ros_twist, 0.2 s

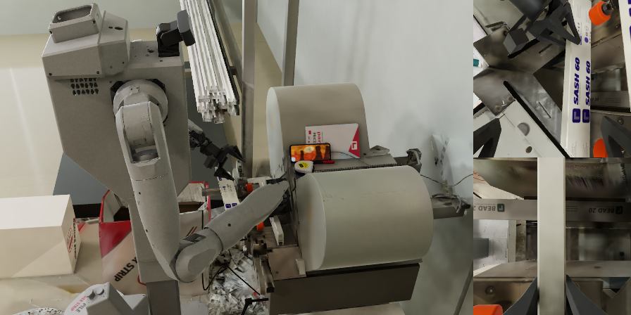R 439 -4 55, 3 46 -89, 100 0 3, 21. L 325 156 159, 71 -60 -37, -49 -5 -87, 87. Camera 68 -1468 1340, 13 82 -56, 99 -15 0

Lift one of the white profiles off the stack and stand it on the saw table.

right_twist: {linear: {x: -0.004, y: 0.001, z: -0.050}, angular: {x: 0.00, y: -0.01, z: 0.00}}
right_gripper: {position: 0.000}
left_twist: {linear: {x: -0.064, y: 0.053, z: -0.034}, angular: {x: -0.02, y: 0.73, z: -0.03}}
left_gripper: {position: 0.088}
